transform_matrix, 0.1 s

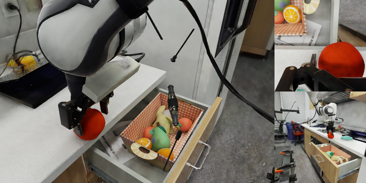R 645 206 243, -1 -1 -100, -9 100 -1, 88. Camera 319 425 610, 52 -63 -58, -77 -63 0
matrix: -0.996 -0.093 -0.012 0.645 -0.093 0.996 -0.009 0.206 0.013 -0.008 -1.000 0.243; gripper: 0.088

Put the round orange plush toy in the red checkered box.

matrix: -0.996 -0.093 -0.005 0.655 -0.093 0.996 -0.003 0.207 0.006 -0.003 -1.000 0.237
